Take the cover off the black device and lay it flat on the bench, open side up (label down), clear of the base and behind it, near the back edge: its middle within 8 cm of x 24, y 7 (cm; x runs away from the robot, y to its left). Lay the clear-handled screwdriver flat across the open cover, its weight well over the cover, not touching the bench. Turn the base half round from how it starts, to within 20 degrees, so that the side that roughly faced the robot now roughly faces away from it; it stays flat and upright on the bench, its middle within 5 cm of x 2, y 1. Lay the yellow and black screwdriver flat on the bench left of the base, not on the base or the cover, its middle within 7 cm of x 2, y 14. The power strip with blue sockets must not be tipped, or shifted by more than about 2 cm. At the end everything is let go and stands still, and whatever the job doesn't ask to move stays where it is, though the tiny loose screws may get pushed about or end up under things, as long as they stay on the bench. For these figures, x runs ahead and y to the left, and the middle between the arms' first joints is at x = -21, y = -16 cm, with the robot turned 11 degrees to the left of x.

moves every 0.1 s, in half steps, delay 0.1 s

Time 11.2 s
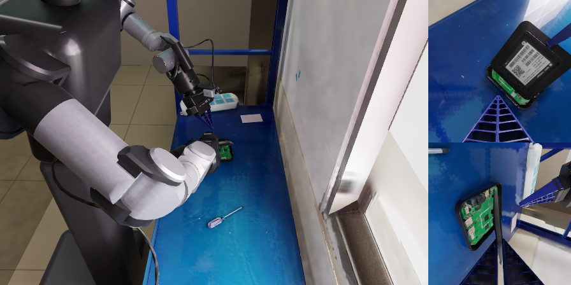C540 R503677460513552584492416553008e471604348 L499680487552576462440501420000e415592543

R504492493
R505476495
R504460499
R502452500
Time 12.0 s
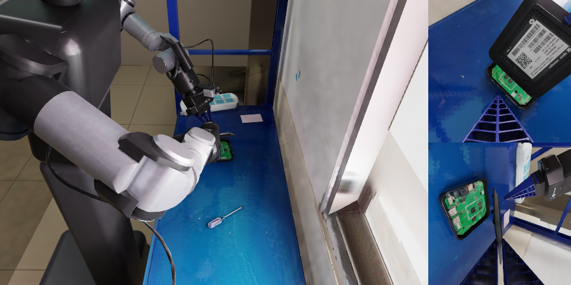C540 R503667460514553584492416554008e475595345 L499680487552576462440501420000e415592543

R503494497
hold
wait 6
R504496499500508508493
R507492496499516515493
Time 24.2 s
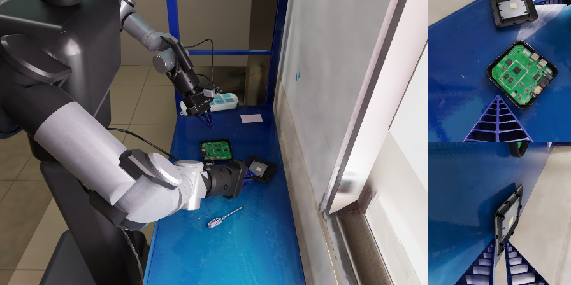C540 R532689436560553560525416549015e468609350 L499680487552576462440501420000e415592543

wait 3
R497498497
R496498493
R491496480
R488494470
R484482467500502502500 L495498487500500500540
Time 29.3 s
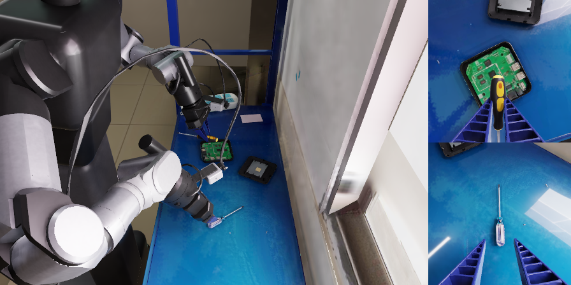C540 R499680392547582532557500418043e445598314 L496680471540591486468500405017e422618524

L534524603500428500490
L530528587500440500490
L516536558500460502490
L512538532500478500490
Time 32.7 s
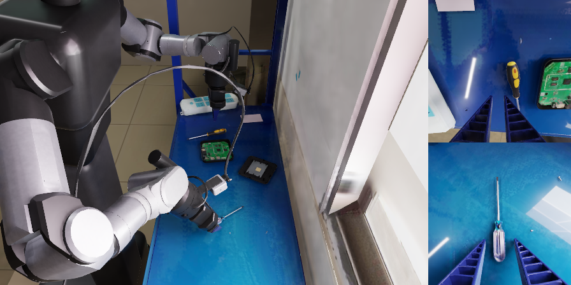C540 R502692393547582532557499418043e445604319 L501682504501600500512500401019e443612525

hold
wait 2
R500500500500500500463
R500500500500500500463
R500490500500500500477
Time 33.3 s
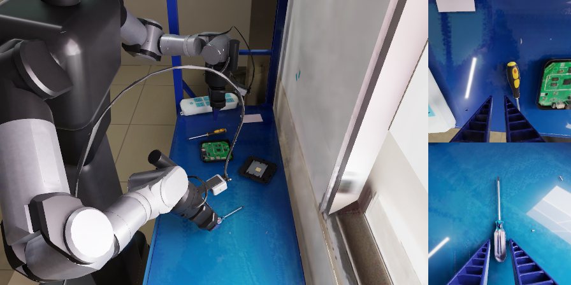C540 R502693394547582532557500418022e445604319 L501682504501600500512500401019e443612525

R500482500500500500492
R508464508500498500492
R517448518502498500492
R536444547501494498490
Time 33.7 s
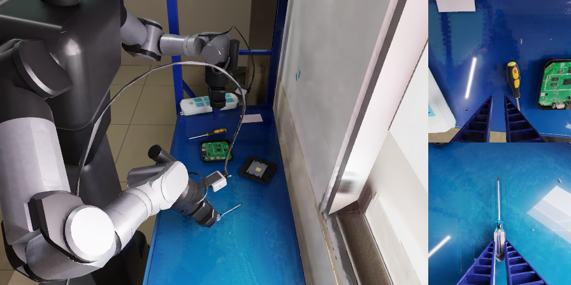C540 R502688395546583533557500418014e447603319 L501682504501600500512500401019e443612525

R549450566500492498490
R566458591501488498490
R574470597500488498490
R576480601500488498490e561518588
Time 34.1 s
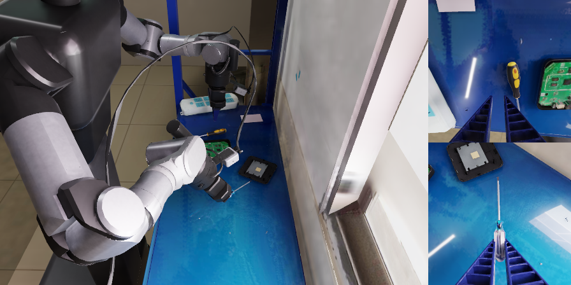C540 R511680410544582536563501422014e459603328 L501682504501600500512500401019e443612525

R575488601500488498490e552516594
R574498597502490500490
R573504595501490498490
R563516579500492498490
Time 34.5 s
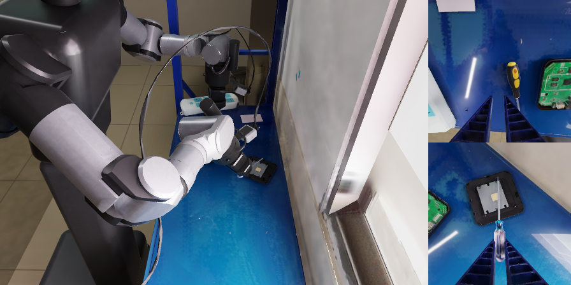C540 R526679432540582541571501429015e470605348 L501682504501600500512500401019e443612525

R551526566498492500490
R536534536
R523536517
R509536504
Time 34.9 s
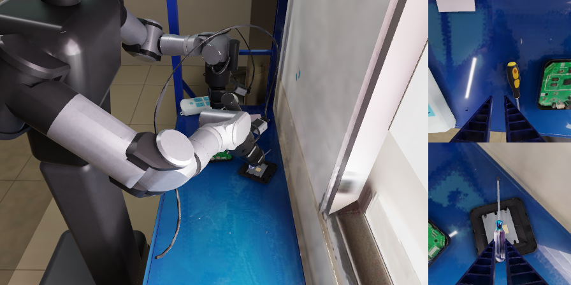C540 R534684444538582543574500433015e474605364 L501682504501600500512500401019e443612525

R504528501
R501520498
R500512498
R498504500500498500516
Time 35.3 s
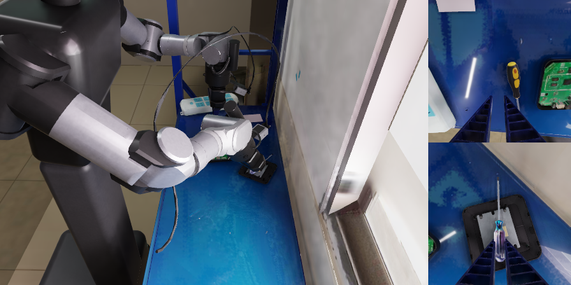C540 R535689444539582542574500432015e473606367 L501682504501600500512500401019e443612525

R500502500500498500516
R500500500500500500512
hold
hold
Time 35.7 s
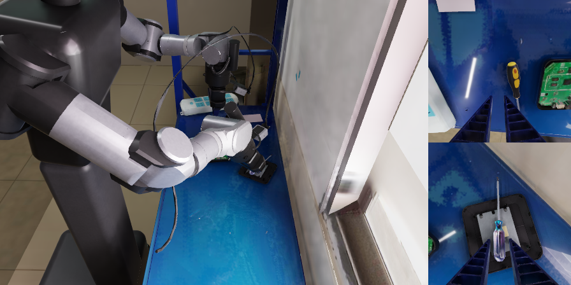C540 R535690444538582542574500433029e473606367 L501682504501600500512500401019e443612525

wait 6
R500494498 L504500493499488502500
R499488496 L506500484497478503500
R495468489 L515500468495458503500
R492450485 L520500456493440504500e528498487
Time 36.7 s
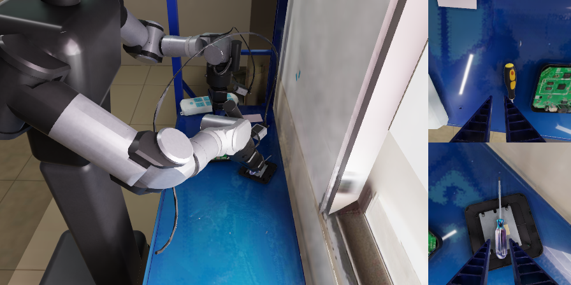C540 R534688444538582542574500433029e474606365 L502682501499600499525499403019e445613523

R493438473 L526498446489428505500e530494486
R492434459 L526498448492424508500
R496440435 L526500440490422509500
R497446422 L528498439489420507500
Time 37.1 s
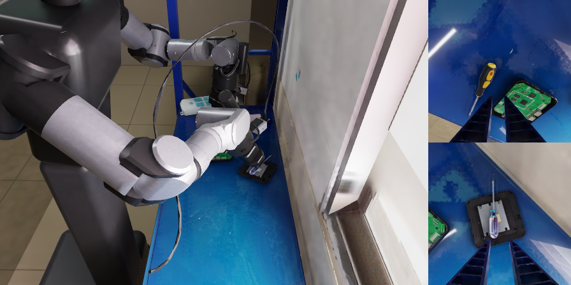C540 R532677436538582542574500433029e474602354 L507682490497600491572497431019e450615518

R497456414 L527498442489420507500e510508481
R497460420 L526498440489422505500e507504486
R498472443 L523506451493430506500
R501480463e484496469 L521512452491438504500
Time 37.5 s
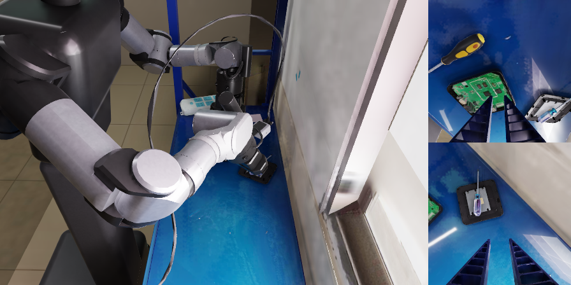C540 R531669421538582542574500433029e472596339 L512682480499599484598497479019e452617513

R499490486e488504486 L515522468493460504500
R500496494 L506532484497478503500e497504497
L500530494498490500500e498498507
L498522500
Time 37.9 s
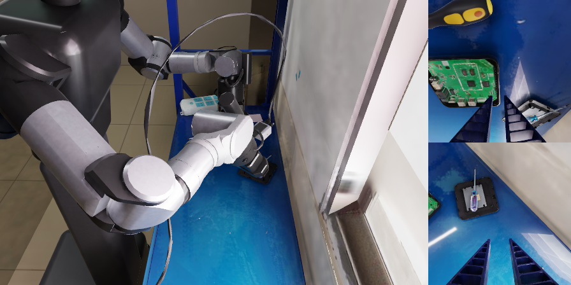C540 R531666417538582542574500433029e470596335 L515686472503598479599500511019e451620508

L497512503
L499504502
L498502500
hold
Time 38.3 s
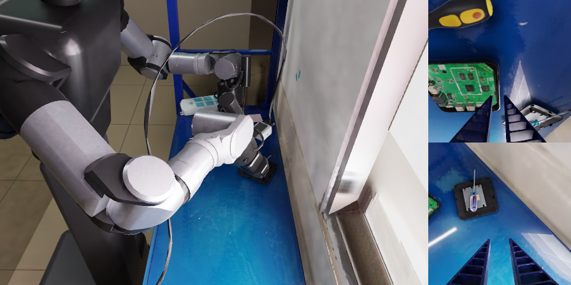C540 R531666416538582542574500433029e470596335 L515689472503598479599500512019e451620509

hold
L500504500
L500506500
L498512500
L500516498
L498514499
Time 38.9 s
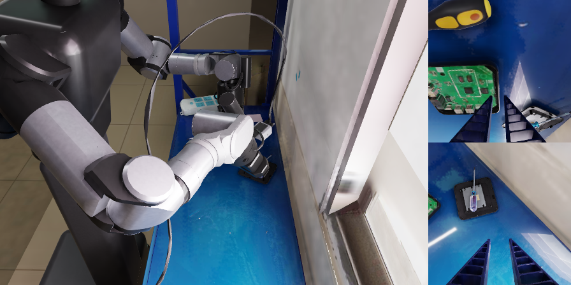C540 R531666416538582542574500433029e470596335 L515690473503598479599499512019e451620508

L500510500
L500506500500498500481
L500502498500498502481
L500500498500500500494e504494507
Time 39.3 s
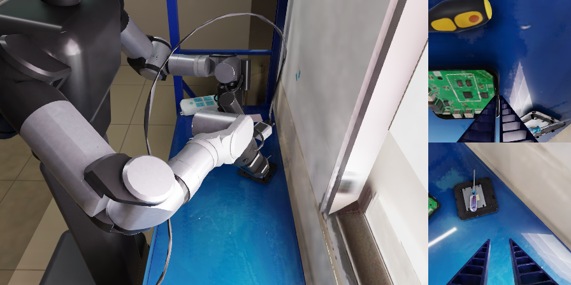C540 R531666416538582542574500433029e470596335 L515692473503598479599500512006e451621508

Le504494507
L500500500500500500495
L500500500500500500495
hold
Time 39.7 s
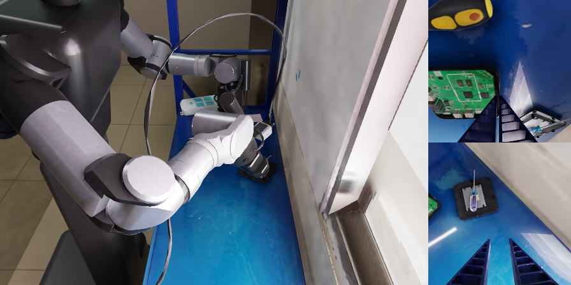C540 R531666416538582542574500433029e470596335 L515692472503598479599500512006e451620509

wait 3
L500494500
L500490500
L498480490500514500495
L495470481500528500495
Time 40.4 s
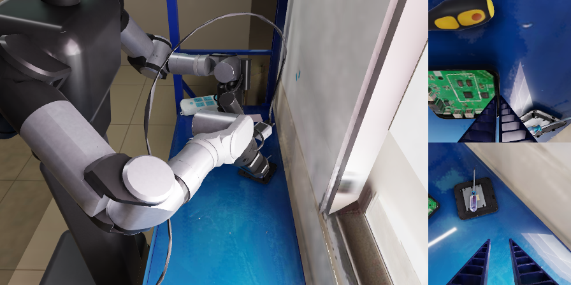C540 R531666416538582542574500433029e470596335 L514691472502598479599500510006e452620509

L493472465500552498495
L486480454500568498495
L477488448500576500495
L470494448500580500495e547474482
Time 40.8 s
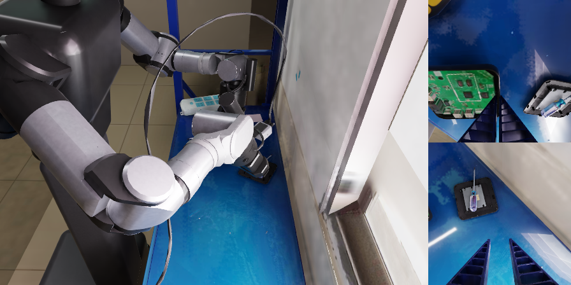C540 R531666416538582542574500433029e470596335 L512686465494598480595499469006e458617507

L464498447500582502495e545474481
L462500456502582500495
L456498457500582500495
L451498459500582500495
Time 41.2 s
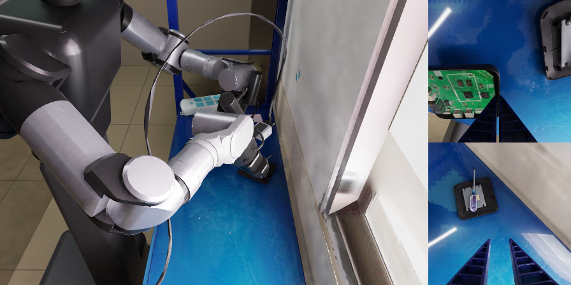C540 R531666416538582542574500433029e470596335 L504686455484598488560500420006e466613503

L450496463500582500495
L447496468500582500495e526480481
L446498474500582500495e528476487
L449498486501584498495
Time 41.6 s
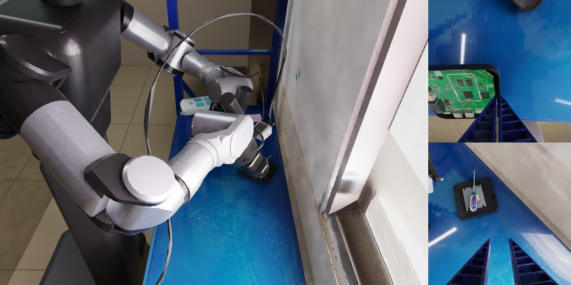C540 R531666416538582542574500433029e470596335 L493686448479598497511500401006e469611498

L448498490500584500495
L448498490500584500495
L452498498500582500495e520478491
L453498501500582500495e525470494
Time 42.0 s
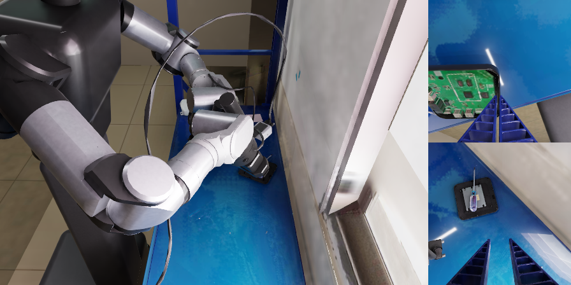C540 R531666416538582542574500433029e470596335 L481686446482598512444500417006e473609495

L467504508500568498495
L472510505500556498495
L484516504500532500495
L492520500500516500495e512488491
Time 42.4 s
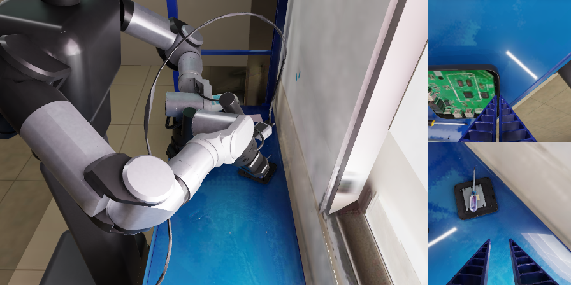C540 R531666416538582542574500433029e470596335 L475687447490598518414500448006e475605494

L500516500e515482492
L503508503
L504502501500498500514
L502500500500498500513
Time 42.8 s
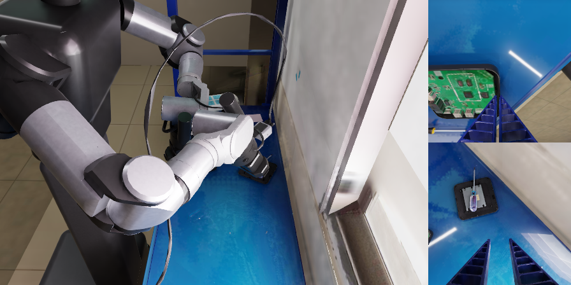C540 R531666416538582542574500433029e470596335 L474691447491598519411500455007e477604493

L502500500500500500510
hold
hold
hold
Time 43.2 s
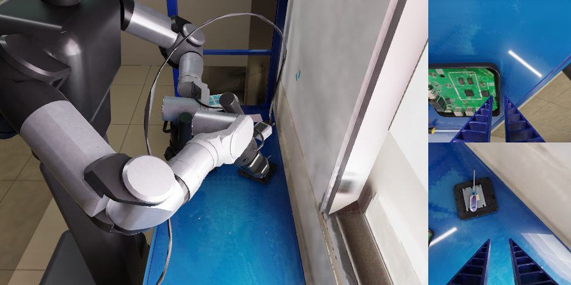C540 R531666416538582542574500433029e470596335 L474691447491598519411500454018e477603493

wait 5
L500492500
L500484500
L500462500
L500444500
L503428497500500498537e528448505
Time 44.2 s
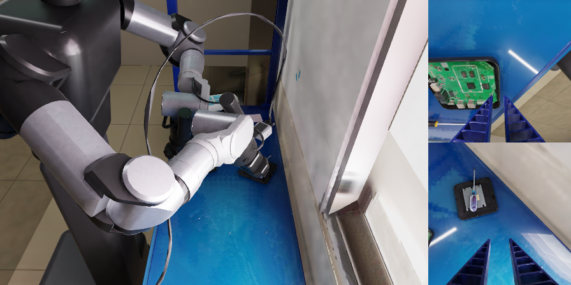C540 R531666416538582542574500433029e470596335 L474687447490598519411500454018e478602493

L503422497500500498537e533436502
L507440496500502498523
L503460497500500500506
L500480502
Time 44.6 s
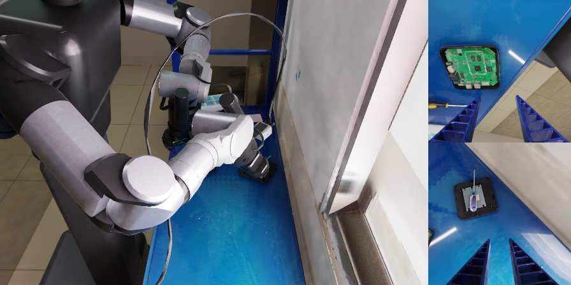C540 R531666416538582542574500433029e470596335 L474673446491598518411500454054e483592494

L502494501e508480500
Le508484498
L501500504
L499500504
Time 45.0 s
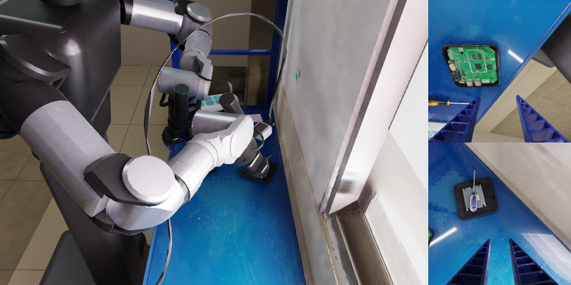C540 R531666416538582542574500433029e470596335 L474670446490598518411500454055e484589493

hold
hold
hold
hold
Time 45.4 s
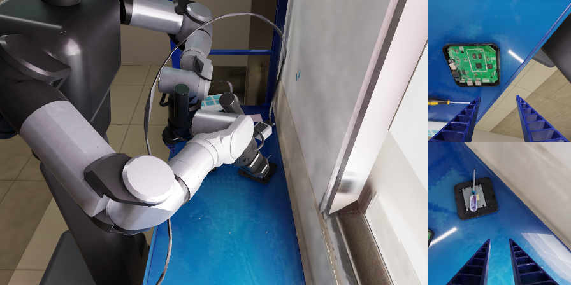C540 R531666416538582542574500433029e470596335 L474670446490598518411500454055e484589493

hold
hold
hold
hold
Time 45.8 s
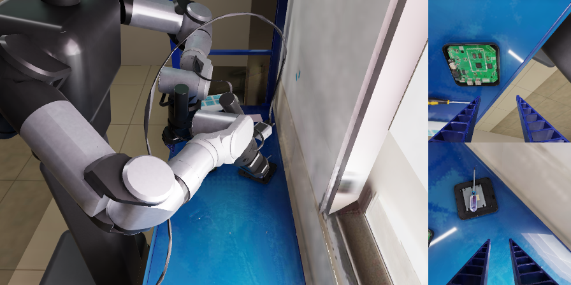C540 R531666416538582542574500433029e470596335 L474670446490598519411500454055e484589493

hold
hold
hold
hold
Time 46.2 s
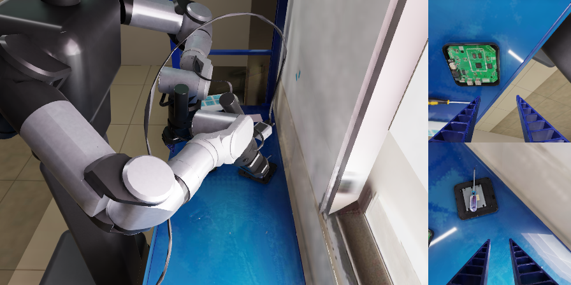C540 R531666416538582542574500433029e470596335 L474670446490598519411500454055e484589493

hold
hold
hold
hold
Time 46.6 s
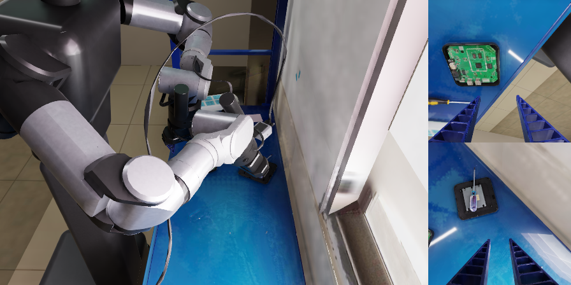C540 R531666416538582542574500433029e470596335 L474670446490598519411500454055e484589493

done
